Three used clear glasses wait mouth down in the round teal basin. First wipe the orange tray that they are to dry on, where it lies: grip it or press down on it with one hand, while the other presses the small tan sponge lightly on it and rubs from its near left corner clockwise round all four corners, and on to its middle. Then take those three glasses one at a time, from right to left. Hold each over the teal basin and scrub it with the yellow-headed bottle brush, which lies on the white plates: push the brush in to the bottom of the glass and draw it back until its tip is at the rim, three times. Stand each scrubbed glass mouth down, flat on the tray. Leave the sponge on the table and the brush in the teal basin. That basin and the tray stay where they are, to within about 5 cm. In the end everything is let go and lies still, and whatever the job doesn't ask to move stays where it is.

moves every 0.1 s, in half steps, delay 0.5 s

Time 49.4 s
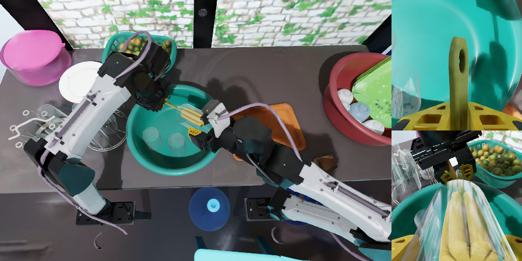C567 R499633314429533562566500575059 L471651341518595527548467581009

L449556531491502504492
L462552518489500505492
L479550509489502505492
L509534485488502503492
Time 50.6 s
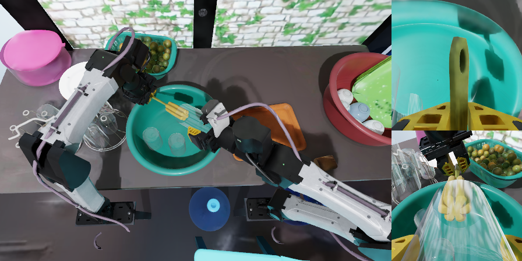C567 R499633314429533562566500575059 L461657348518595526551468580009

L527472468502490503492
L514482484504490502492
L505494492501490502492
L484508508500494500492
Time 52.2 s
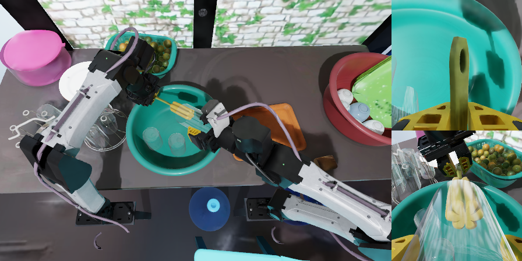C567 R499634314429534562566500575059 L462655348517594529547466582009

L531522463486500504492
L533518459486498504492
L546504453491496504492
L546488453495494503492
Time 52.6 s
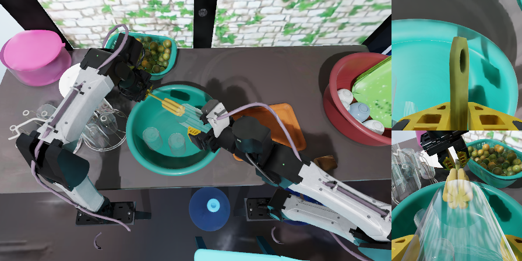C567 R499634314429534562566500575059 L456656353518593531548465580009

L552474447498492504492
L536472464501492502492
L533466467503490501492
L534466461502488503492
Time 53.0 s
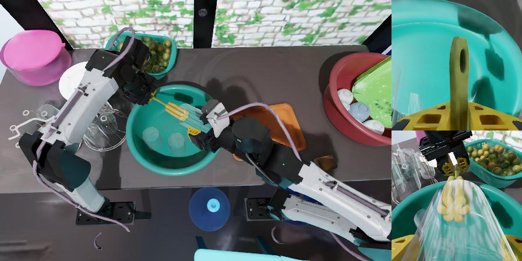C567 R499634314429534562566500575059 L460657349518595526551468580009

L528474470502490503492
L515484483504490502492
L503494491501490502492
L484508508500494500492
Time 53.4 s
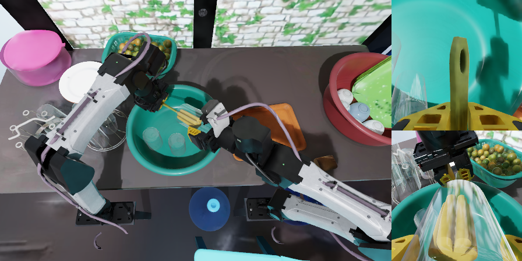C567 R499634314429534562566500575059 L470654340518595523552470580009

L464520526
L463522524
L445534529495496503492
L441542534
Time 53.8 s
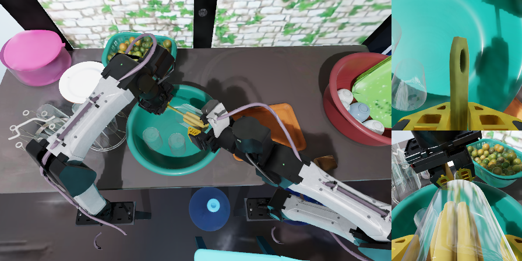C567 R499634314429534562566500575059 L474651337517595525551470581009

L432548542
L443544530493502504492
L445548529493504504492
L444556534493504504492
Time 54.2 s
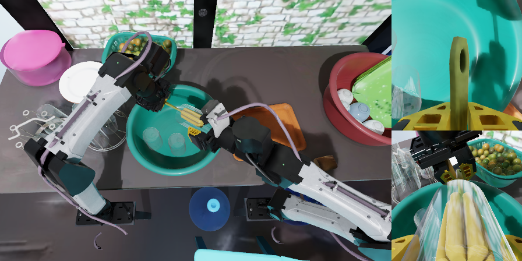C567 R499634314429534562566500575059 L471652341518595527548468581009

L435566540491502504492
L435568542489502505492
L441570538486502504492
L460564523486502504492
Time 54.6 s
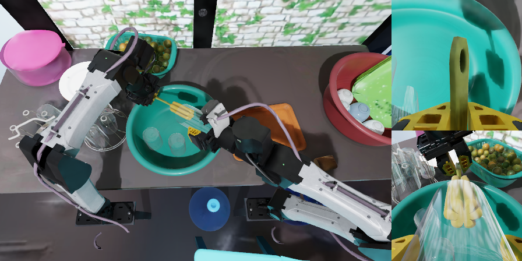C567 R499634314429534562566500575059 L462654348517594529547466582009

L451526520489502502492
L434492519491502501492
L443490518494502502492
L469506515
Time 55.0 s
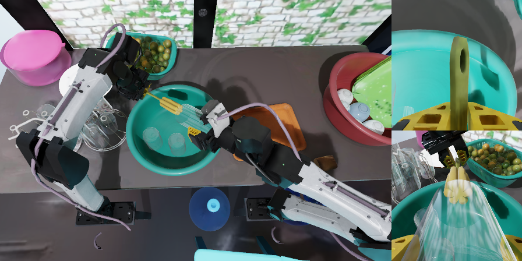C567 R499634314429534562566500575059 L452658355517594530547465581009

L491526504492504503492
L497530499489502502492
L497532499489500502492
L498530501489500502492
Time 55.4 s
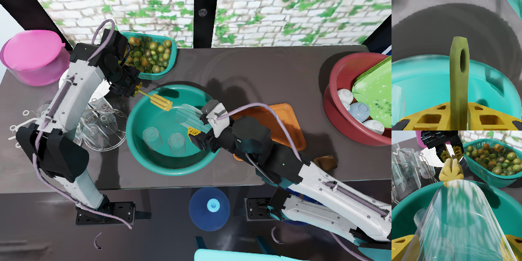C567 R499634314429534562566500575059 L444658358517595528547467582009

L498526501491500501492
L498514501
hold
hold
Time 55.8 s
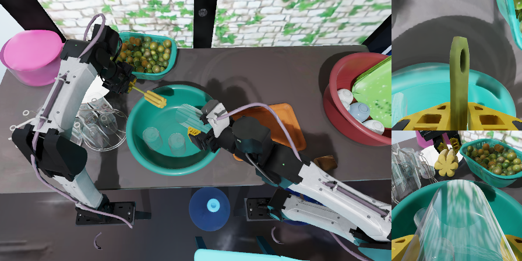C567 R499634314429534562566500575059 L441656360517594529548466581009

hold
hold
hold
hold
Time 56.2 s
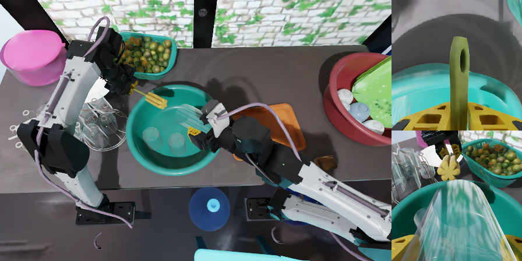C567 R499634314429534562566500575059 L441660360516595525549470582009

R518504510497502495490 L482494505502500503492
R537508517492502491490 L463486510503500505492
R560508526487504487490 L440478518507498507492
R568492527487502492490 L423474524509498511492
R568472527490500495490 L418472525509500511492
R539454515 L442484516507502510492
R538454514499492503490 L440484518506502513492
R549468516495492496490 L433482518506502513492
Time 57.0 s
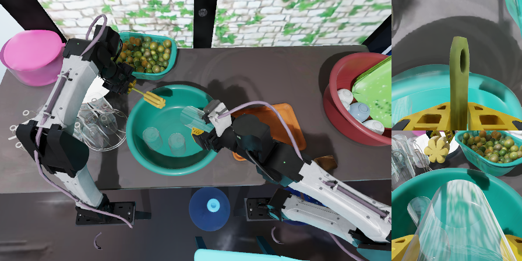C567 R505641317435545561568500573059 L438657361516595526549469582009

R564474525492496491490 L417474523510500515492
R534470519498492497490 L434484516506500513492
R534476519498492497490 L462494508502502511492
R545482521494492494490 L485504503500502507492
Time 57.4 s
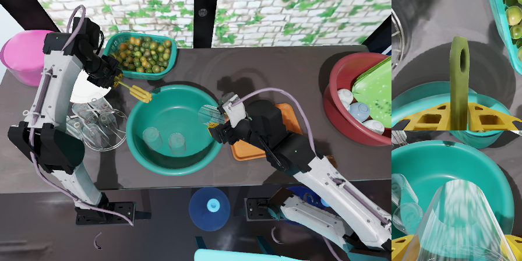C567 R516643321441555559572503570059 L428653364513594530549467581009

R562488529491496489490 L491504501
R536480522498492494490 L491504501
R534482523499490496490 L491504501
R544488524496492493490 L493504500
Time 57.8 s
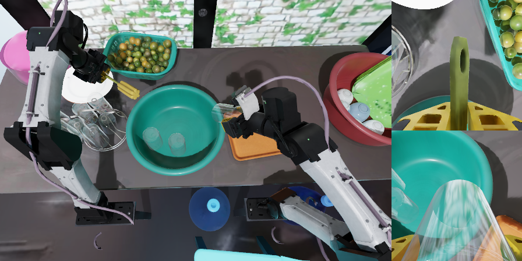C567 R526645324446564555574504567059 L419649366510594534550466579009

R561498532492496488490 L494502499
R537492524497494492490 L496504501
R538494525497492492490
R546498527493494490490
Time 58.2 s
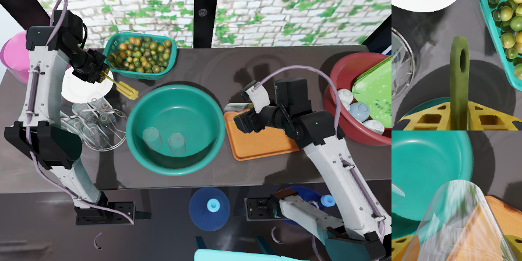C567 R537647328452573549576506565059 L418649367509594534552467579009

R562508536491498487490 L499504498
R541502526496496491490
R544506527498496489490
R552510528494498487490
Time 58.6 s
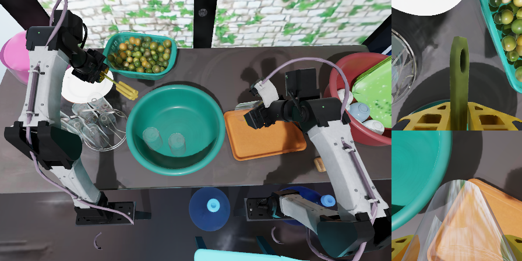C567 R546651331458580543577506563059 L417649367507594534552467579009

R568522535489500483490
R548514526493498485490
R550516525493498485490
R555518526492500484490
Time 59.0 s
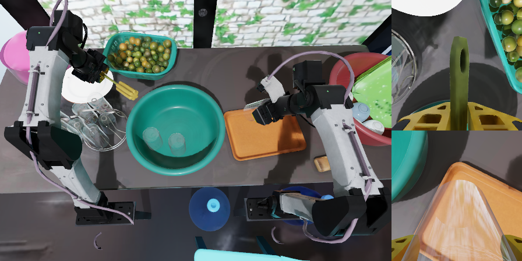C567 R555655335464586535578507562059 L417650367507594534552468579009

R568530532488502482490
R550520522490500485490
R550520522490500485490
R556522528491500482490
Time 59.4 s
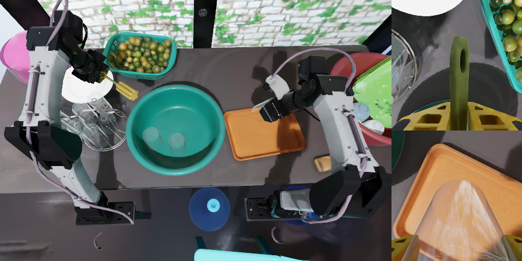C567 R563661338470591529579507561059 L417650367507594534552468579009

R569534534487502480490
R554526520490502485490
R552528518490502485490
R553532523490502485490
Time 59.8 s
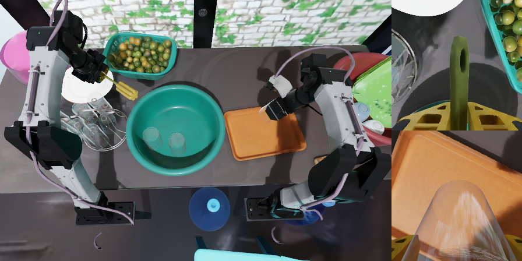C567 R572667341477595521580506559059 L417650367507594534552468579009

R558542527487502484490
R548534519490502485490
R534528516497500488490
R523522516503500493490
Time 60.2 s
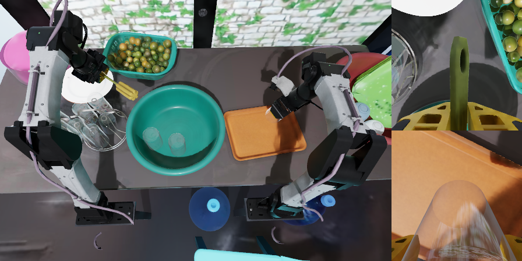C567 R580673344485598514582504557059 L417650367507594534552468579009

R517528511
R512536500
R509538492493500497490
R509534492493500497490
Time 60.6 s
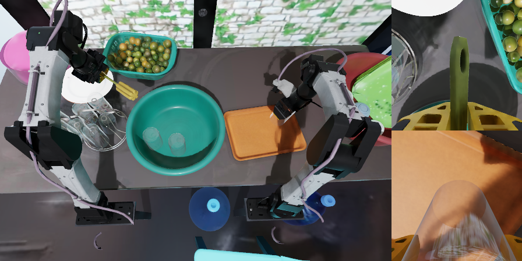C567 R586681346491599506583504556059 L417650367507594534552468579009

R509528492494500499490
R507526493
R507528493
R508528495
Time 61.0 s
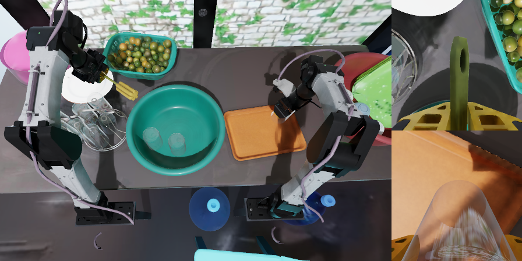C567 R588684349493599509583500556059 L417650367507594534552468579009

R507522493
R507516493
R506510494
R506510494
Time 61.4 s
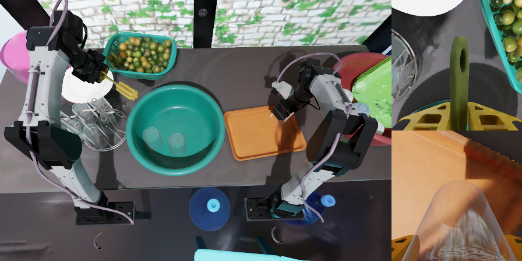C567 R588688349494599509583500556059 L417650367507594534552468579009

R506510494
R506510494
R506510494
R504506495
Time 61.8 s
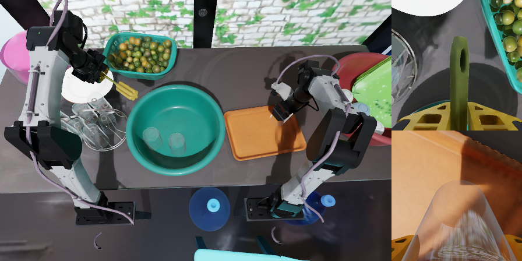C567 R589689349494600508583500556059 L417650367507594534552468579009

R502506496
R502506496
R502506496
R502506496
R502506496
R501506497
R501506497
R501506497
R501504497
R501504497
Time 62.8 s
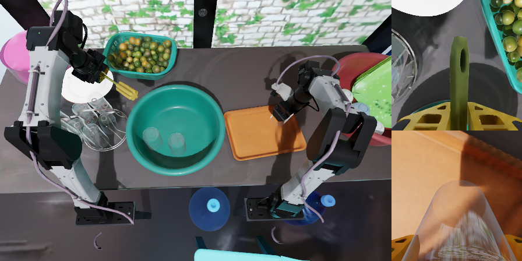C567 R589690349494600508583501556059 L417650367507594534552468579009

R501504497
R501504497
R501504497497500499536
R498504497497500499536
R499502498499500498528
R497488507
R497484509
R497484509
R497484509
R497484509
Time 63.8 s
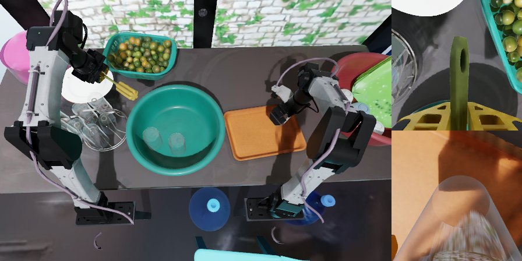C567 R590693347494600504583503555093 L417650367507594534552468579009

R500462507
R500442507
R494400506506500498500
R489370502507500500500
R464386500512500500500
R440416496514502500500
R423444484508502502500
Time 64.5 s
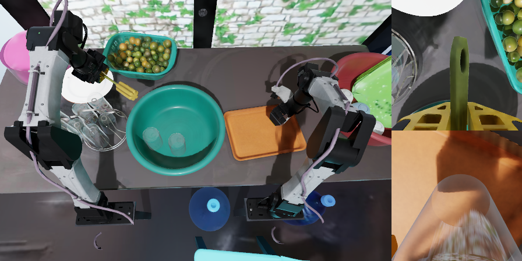C567 R590691347494600504583503555093 L417650367507594534552468579009

R419462474502506503500
R418472470501508504500
R417480464501510504500
R442490469498510504500
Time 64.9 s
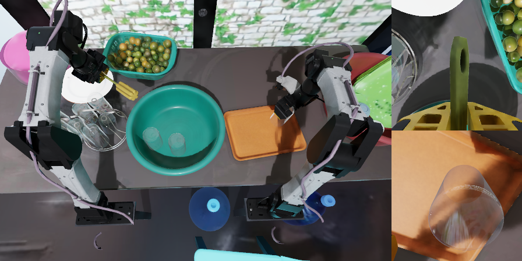C567 R587675346495600506583501556093 L417650367507594534552468579009

R440494467498510504500
R435496466498510504500
R420494461498508504500
R444494472499508503500
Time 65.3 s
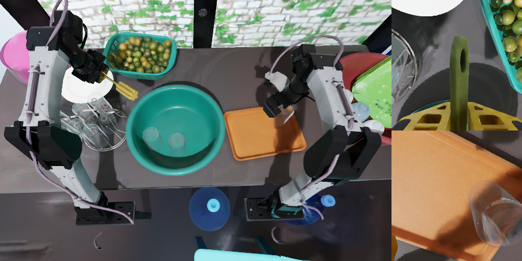C567 R572667344494599511582498557093 L417650367507594534552468579009

R445496474499510503500
R438500471498510501500
R421498466499508503500
R445498474499508503500
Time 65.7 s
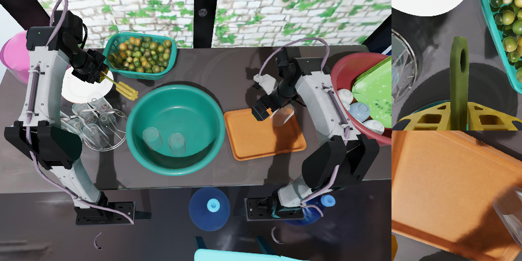C567 R563666340493599512582499557093 L417650367507594534552468579009

R446500476501510502500
R439502475501510502500
R423502469501508502500
R448502474499510503500
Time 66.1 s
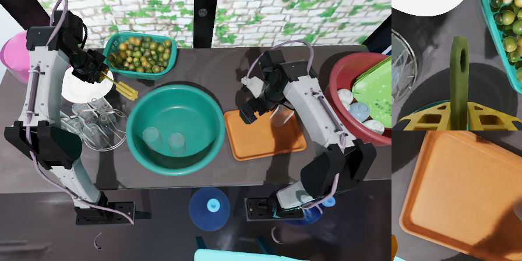C567 R552665336492599512583500556093 L417650367507594534552468579009

R450504475501512502500
R440504474503512501500
R424504468503510501500
R449504476500510500500
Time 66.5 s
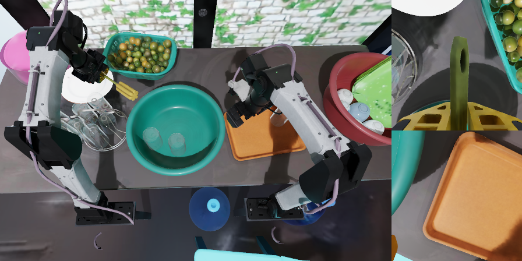C567 R540664333491599514583500556093 L417650367507594534552468579009

R450504482500512500500
R440504484502510499500
R420504480503508501500
R441504490503508501500
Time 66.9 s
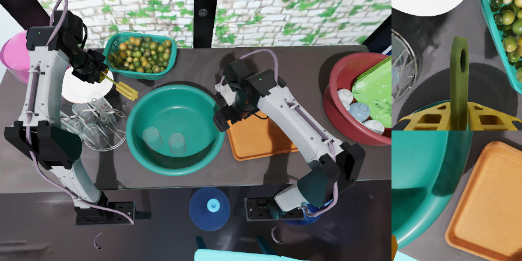C567 R529664329490598515584500555093 L417650367507594534552468579009

R442506492503510501500
R432506491503510501500
R414510485503508501500
R439510490503510501500
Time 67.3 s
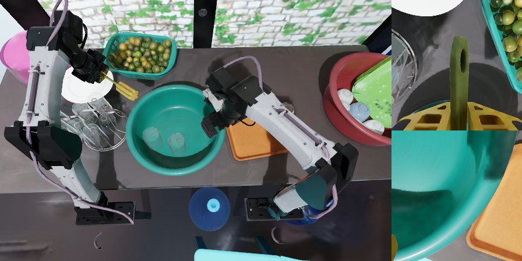C567 R520664324490598516584500554093 L417650367507594534552468579009

R441514490503510501500
R434514490506510501500
R420518487506508501500
R440518489502508499500
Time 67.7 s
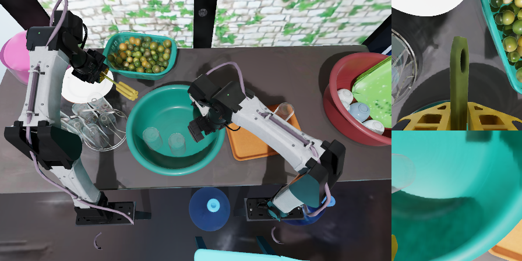C567 R509664321489598518585500553093 L417650367507594534552468579009

R451516494502510499500
R456514498503510501500
R455516496504508499500
R459516496504506499500
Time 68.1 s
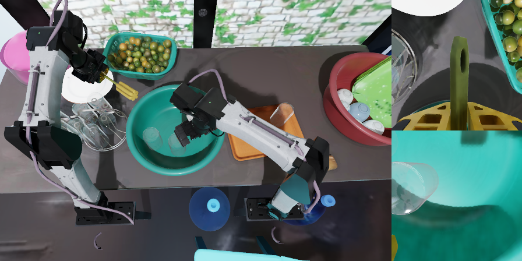C567 R498666318488597519585500552093 L417650367507594534552468579009

R466514498
R471512500
R474510500
R474510500
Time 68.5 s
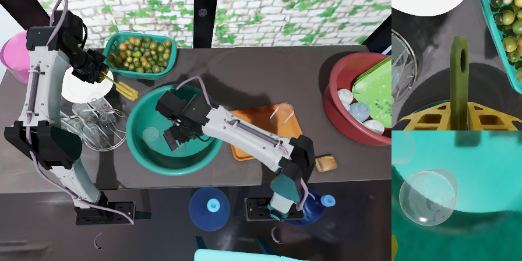C567 R490668315488597520586500550093 L417650367507594534552468579009

R474512500
R474514500
R479512501
R485510503
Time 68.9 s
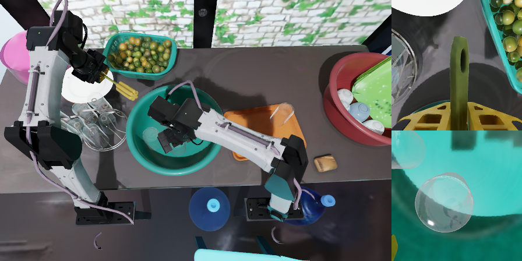C567 R486669314488597521587500550093 L417650367507594534552468579009

R489508505
R491506504
R491508504
R494508502
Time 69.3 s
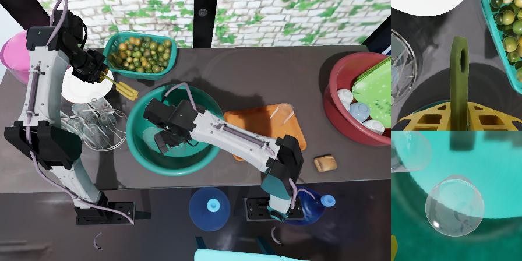C567 R483670313488597522587500549093 L417650367507594534552468579009

R497506502
hold
hold
hold
